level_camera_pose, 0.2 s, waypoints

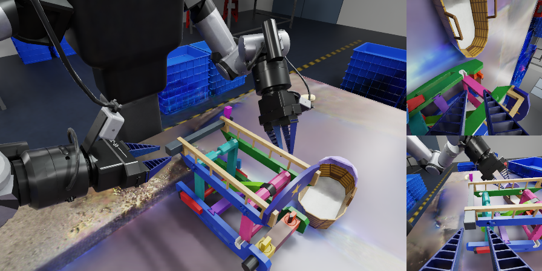R -87 336 385, 72 24 65, 66 4 -75, 40. L 204 393 455, 20 70 -68, 43 -69 -58, 28. Camera 550, 0 60 80, 100 0 0
R478584346572524565566504425040 L551598364520570432543431442028

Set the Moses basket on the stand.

R478584346572524565566504425041 L556601362521585452557450435028
